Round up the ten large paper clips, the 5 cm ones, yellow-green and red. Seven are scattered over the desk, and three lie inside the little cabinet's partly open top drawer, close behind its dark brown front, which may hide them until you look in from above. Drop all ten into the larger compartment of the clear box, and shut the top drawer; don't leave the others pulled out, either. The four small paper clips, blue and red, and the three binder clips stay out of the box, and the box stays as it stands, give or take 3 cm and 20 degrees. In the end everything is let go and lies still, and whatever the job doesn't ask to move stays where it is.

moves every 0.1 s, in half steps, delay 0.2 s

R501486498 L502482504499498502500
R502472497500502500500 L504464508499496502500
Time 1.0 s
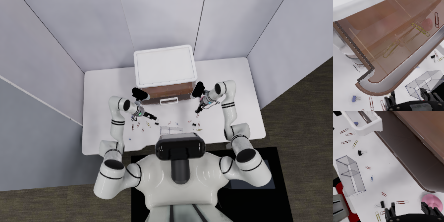C573 R543792351480598507546503589063e572726297 L471786335530595511585479451063e436730281

R504444498495522496500 L507428521491474508500
R507426495489542494500 L506404528479450517500e513430597
R507410495489562489500e492464542 L509388540477436526500e531400613
R507404491484580485500e485454549 L504386544478426531500
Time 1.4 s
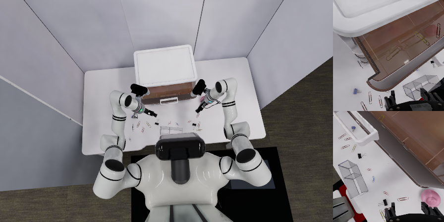C573 R544785349482598505557506582063e571724299 L472776337525597508592479468063e438725289

R508406493487576485500 L508402545485440526500
R508412493491570485500 L510420543492456519500
R506426489494552488500 L506456535496474512500e523428533
R516434492497536490500 L505484532498488506500e508450519
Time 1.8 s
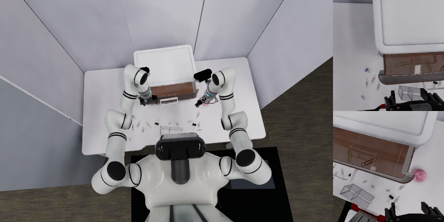C573 R545767347493600501593506537063e569715308 L473756346504600501598496517063e447704307

R514452495501520493500 L504498518
R511468496501508496500 L502498507
R505486497
R503496500
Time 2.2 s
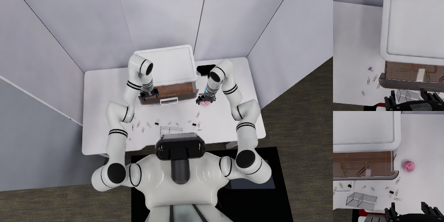C573 R547756345499600500599501513063e576704315 L474753351500600500597500526063e451695312

hold
hold
L503502515500508500500
L505504529502516501500
L507520533503516500500
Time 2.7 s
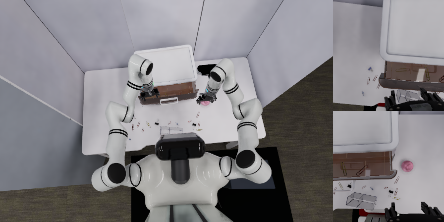C573 R547755344500600500599500512063e578702316 L474753351500600499597500525063e451695312

L506540528501514498500
L506542502500508500500
L509534479
L507520462
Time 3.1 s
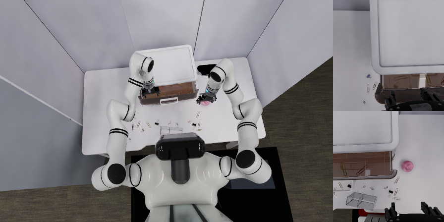C573 R547754344500600500599500513063e578702316 L474758356500600500599500515063e452693312

L503510457
L502504466
L500504477e481506498
L500502487e484498500
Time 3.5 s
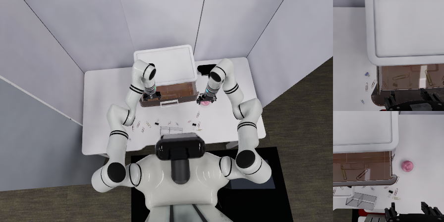C573 R547755344500600500599500513063e578702316 L476761350500600501599500514063e451700310

L499500494
hold
hold
L496504515
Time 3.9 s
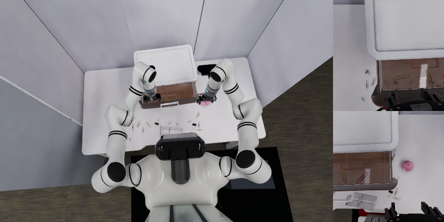C573 R547755344500600500599500513063e578702316 L476761348500600501599500514063e449700309

L493508528
L494530533
L495552532500498500500
L498558516
L502550507
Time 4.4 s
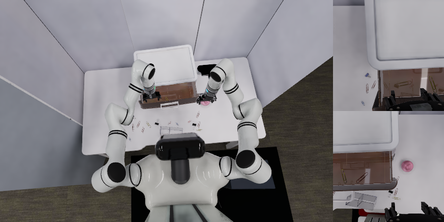C573 R547755344500600500599500513063e578702316 L475766353500600500599500514063e449699310

L502536501
L500524500
L500512503
L500506500
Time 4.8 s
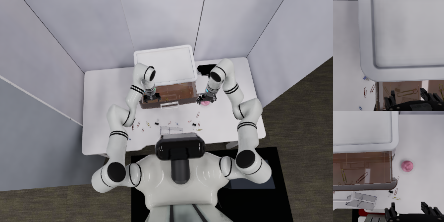C573 R547755344500600500599500513063e578702316 L474774354500600499599500515063e450701309

hold
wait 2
L500504500
hold
hold
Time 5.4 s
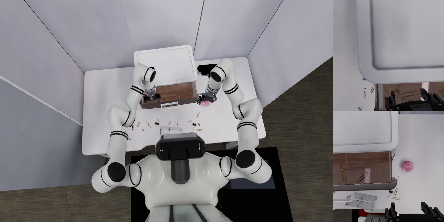C573 R547755344500600500599500513063e578702316 L474776354500600499599500515063e450702309

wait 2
L500502503503500500493
L500502503503500500492
L500502500500500500482
L501502496498500499485
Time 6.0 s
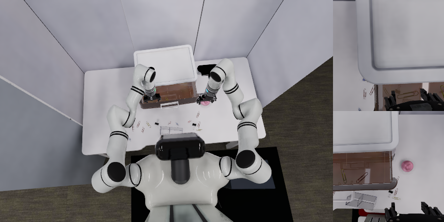C573 R547755344500600500599500513063e578702316 L474776355500600501599500514059e450702309

L501502496498500499490
L501502496498500499495
L501504496497500500495
L501504496497500500495
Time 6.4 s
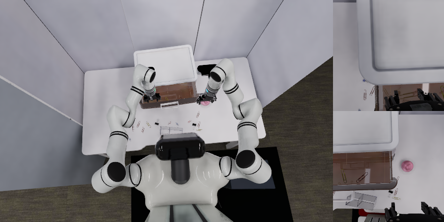C573 R547755344500600500599500513063e578702316 L474776355500600501599500514048e450702309

L501502496498500499505
L501502496
L501502496
L501502496
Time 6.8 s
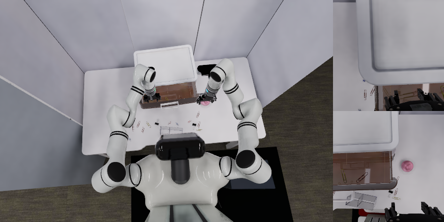C573 R547755344500600500599500513063e578702316 L474776355500600501599500514048e450702309

L501502496
L501484496
L501466496
L500422500
L502390501
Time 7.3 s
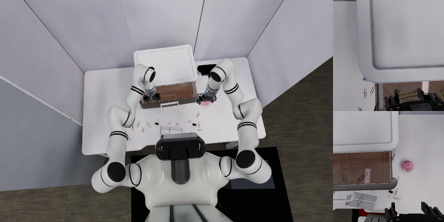C573 R547755344500600500599500513063e578702316 L474774354500600500599500514048e450701309

L508394496
L514416485
L538456448
L559486422502504501500
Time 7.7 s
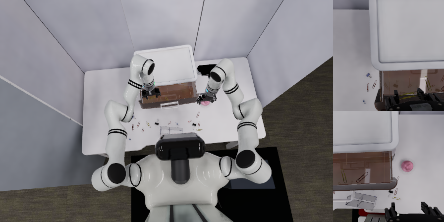C573 R547755344500600500599500513063e578702316 L475756353500600500599500515048e450695312

L572530401500514500500
L572554404500518500500e515558474
L567576411502522501500e507556472
L564586421503526500500
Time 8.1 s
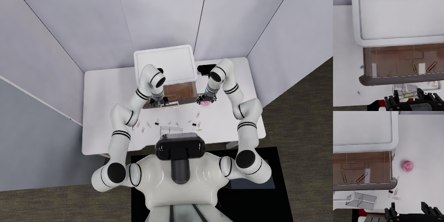C573 R547755344500600500599500513063e578702316 L487755339500600502599500511048e454702309

L560600433503526500500
L553608445503524500500
L545616459503522500500e499536472
L537622468503520502500e496524479
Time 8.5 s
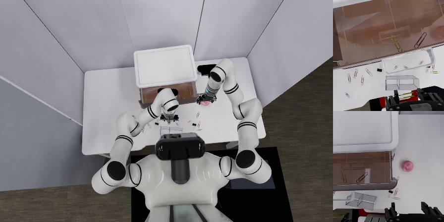C573 R547755344500600500599500513063e578702316 L500774324499600505600501493048e457713301

L526612483502516501500
L521598489503512500500
L511568499
L508542496e501492508
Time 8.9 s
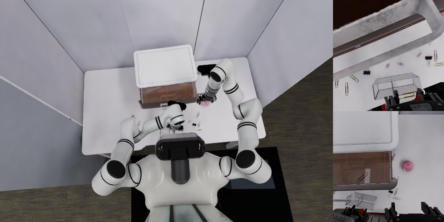C573 R547755344500600500599500513063e578702316 L506798318499600507598502479048e457719296

L503518502e498486516
L499502504
L499498504
hold
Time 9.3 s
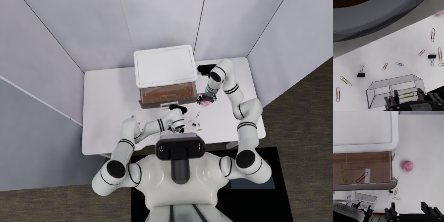C573 R547755344500600500599500513063e578702316 L508806317499600507598502478048e458720296

hold
L500498500500502500514
L500496500500502500510
L498480503500500500506
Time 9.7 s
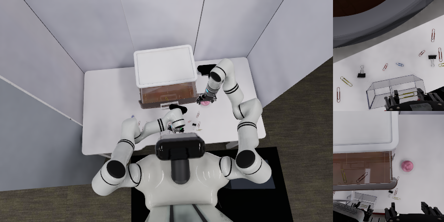C573 R547755344500600500599500513063e578702316 L508806318499600508598502478050e458719296

L492464504e487466533
L486424515498490499500e479448547
L482390524498484499500
L477374536498474499462
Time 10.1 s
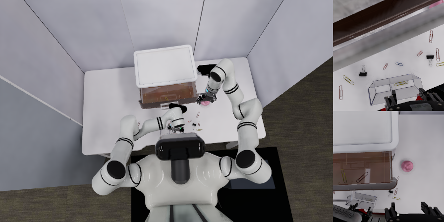C573 R547755344500600500599500513063e578702316 L507800318500600507598501479058e456716300

L475374539496466499462
L473376550496460499474
L476380557496458499493
L473390573496458499500
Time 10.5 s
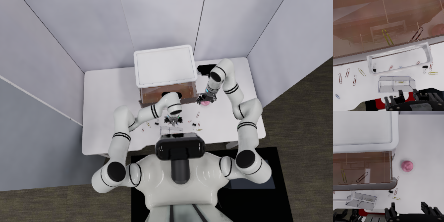C573 R547755344500600500599500513063e578702316 L503775325501600504600499501024e454704307

L473400586496462499500
L476434593498470499500
L481464592498478499500
L488488567498486499500
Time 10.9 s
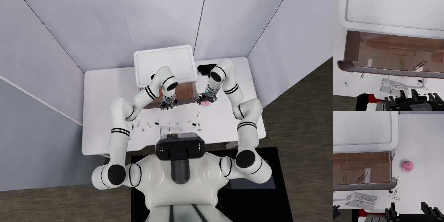C573 R547755344500600500599500513063e578702316 L498755340501600501596499529021e456689313

L495496545501492498500
L501500518
L501498506
hold
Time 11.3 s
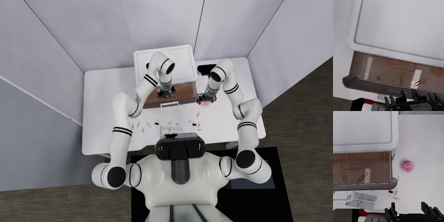C573 R547755344500600500599500513063e578702316 L496752353502600500593498537021e461680313

hold
L501510506500504500500
L501522511500508500500
L501552511502508501500
L501574508502506501500
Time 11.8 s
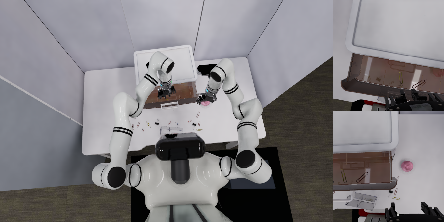C573 R547755344500600500599500513063e578702316 L496754354502600500594498535021e462681313

L499580502
L497574500
L500560500
L498550499
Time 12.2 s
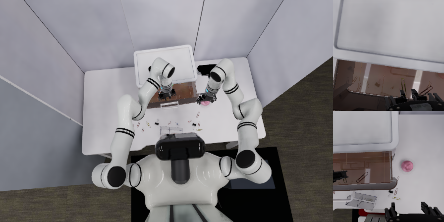C573 R547755344500600500599500513063e578702316 L496767355502600501595498531021e464686312

L500532500
L498520499
L497508500
L497504500
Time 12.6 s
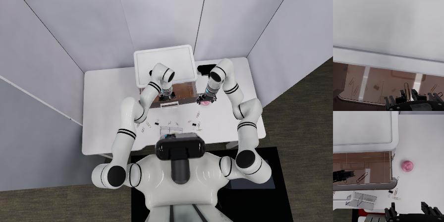C573 R547755344500600500599500513063e578702316 L496776355502600501595498531021e465690311

L497504500e507498498
L497504500
L497504500
L497504500
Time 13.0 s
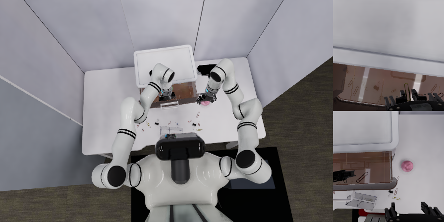C573 R547755344500600500599500513063e578702316 L496776355502600501595498531020e465690311

L497504500
L497504500
L497506500499500502486
L497510500499500502486
L503508500500500500492
L506504499
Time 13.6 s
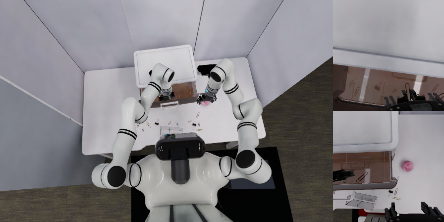C573 R547755344500600500599500513063e578702316 L495776355501600500595499531012e466689311

L506504499
L504506498
L502506497
L502504497
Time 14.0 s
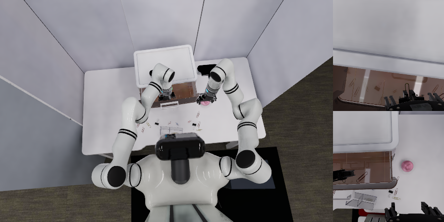C573 R547755344500600500599500513063e578702316 L495776355501600501595499531009e467689310

L502504497
L502506497
L502506497
L502488497
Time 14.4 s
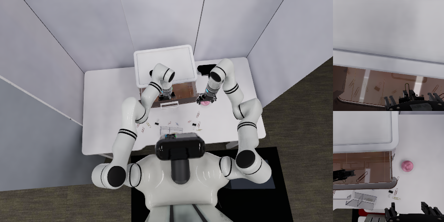C573 R547755344500600500599500513063e578702316 L496776355501600501595499531009e466689311

L502472497
L498432499
L497400500
L500394503
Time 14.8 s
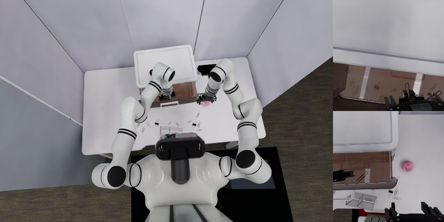C573 R547755344500600500599500513063e578702316 L496772355501600500595499531009e466688311

L502402501
L506434479
L512464459
L519504421497492500500
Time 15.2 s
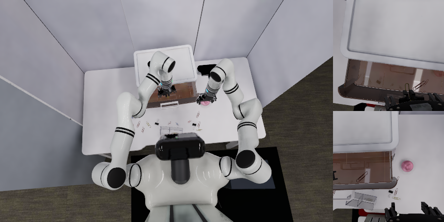C573 R547755344500600500599500513063e578702316 L496753355501600501595499531009e464680313

L524526402499482502500
L527554394497468500500
L525570400497452500500
L522588410497440500500
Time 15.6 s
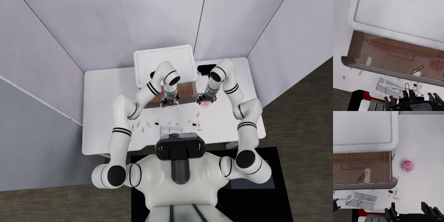C573 R547755344500600500599500513063e578702316 L501754339501600501590498543009e458688312

L522598423499434502500
L518610441499430502500e502568466
L520614452498428499500e500558464
L512616471498436499500
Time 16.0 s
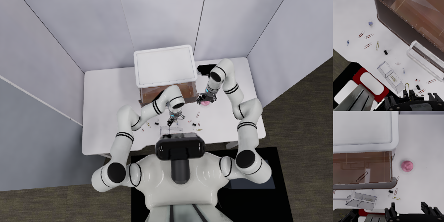C573 R547755344500600500599500513063e578702316 L506772322500600501560499580009e459706306

L509618482499444502500
L505602494499456502500
L506586499500472500500e505514487
L501558506501484498500e499498502
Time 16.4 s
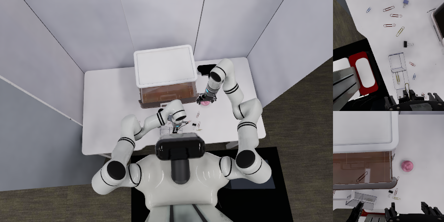C573 R547755344500600500599500513063e578702316 L508796317500600500519500598009e459716299

L502534504501494498500
L499516504
L498506499
hold
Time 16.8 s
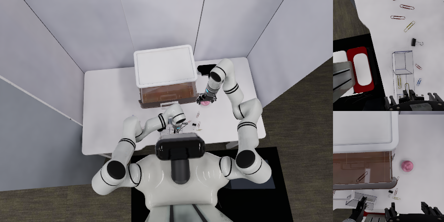C573 R547755344500600500599500513063e578702316 L508806318500600501508499600009e460718297

hold
R486498505500500500484 L500500500499498502511
R471498508500500500484 L500498500499498502511
R435498515500500500490 L482496501500500500508
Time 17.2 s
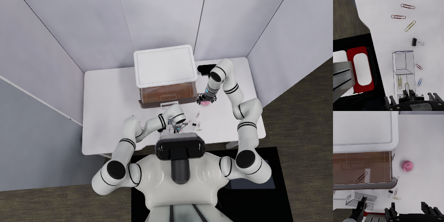C573 R547754344500600500599500512060e577702316 L508807318500600500508500600010e460718297

R408496520e446458521 L462496500e455490518
R389492525502502501500e432446523 L416494503e414488519
R388486529 L388484506
R399490522500502500500 L363482507
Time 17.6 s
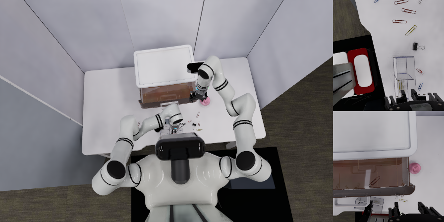C573 R533754348500600500599500511048e568697319 L503806318500600500508500600019e453717298

R412494518 L358480506
R443498511 L361478506
R462498506 L362476504
R485500503 L362476504e400482450
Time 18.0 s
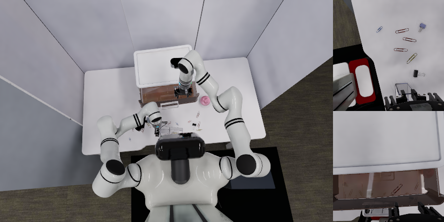C573 R515753352500600500600500509048e553687320 L478802319500600501509499600019e430715297

R494500501 L364478505e408480443
L375482501
L392484502
L429490503
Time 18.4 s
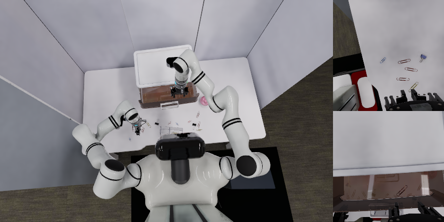C573 R512752353500600500600500509048e549685319 L451797320500600500509500600019e410710288

L455498503
L484500500
L493500499
hold
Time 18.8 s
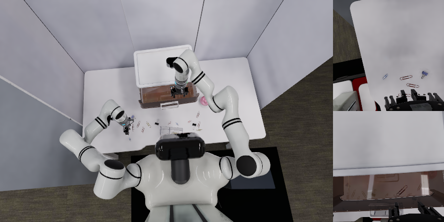C573 R512752353500600500600500509048e549685319 L437795321499600500508500600019e402706282

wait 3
R500516510500506500500
R500532520500510500500
R500566516500508500500
R500590510500506500500
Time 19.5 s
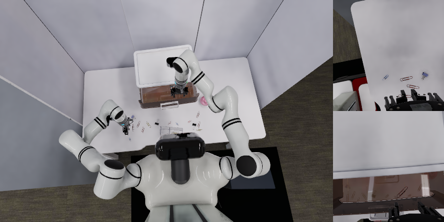C573 R512754354500600500600500507048e548686319 L437795321500600500508500600019e402706282

R503588500
R502572497
R500548497
R500532497
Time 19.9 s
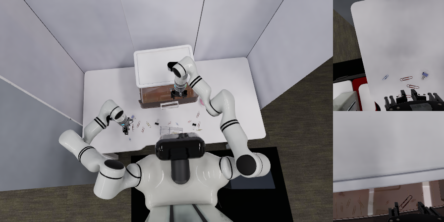C573 R512770357500600500600500503048e547691317 L437795321500600500508500600019e402706282

R500514500
R501504498
R502500501
hold
